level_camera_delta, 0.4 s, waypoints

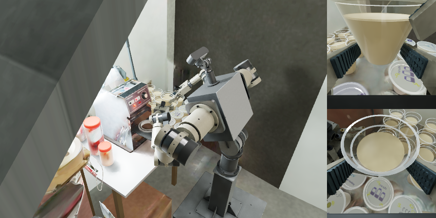R 45 913 1454, -71 70 6, 9 0 100, 72. L 27 952 1452, 30 24 92, 95 -3 -30, 65. Camera 1117, 0 56 83, 100 0 0

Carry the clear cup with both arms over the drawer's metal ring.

R500500500500500500483 L500499500500500500489
